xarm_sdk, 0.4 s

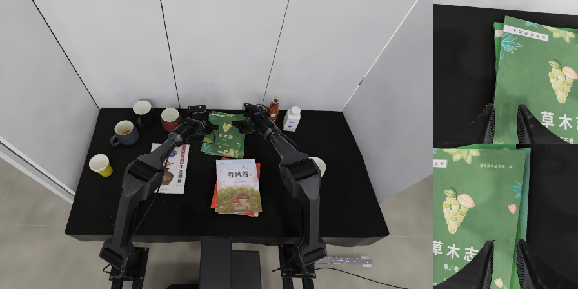R 509 -137 70, 43 15 -89, -13 -97 -23, 19. L 526 27 61, 53 -27 -81, -13 -96 23, 19. Camera -117 3 970, 52 -2 -85, -2 -100 1
right.set_servo_cartesian([509.5, -136.5, 69.8, -165.7, -23.5, -13.2])
right.set_gripper_position(159)
left.set_servo_cartesian([525.6, 27.2, 60.7, 163.9, -33.1, 1.1])
left.set_gripper_position(166)

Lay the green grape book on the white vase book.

right.set_servo_cartesian([523.1, -148.2, 76.5, -166.2, -23.7, -13.9])
right.set_gripper_position(153)
left.set_servo_cartesian([547.6, 26.2, 76.7, 164.2, -35.8, 0.9])
left.set_gripper_position(160)
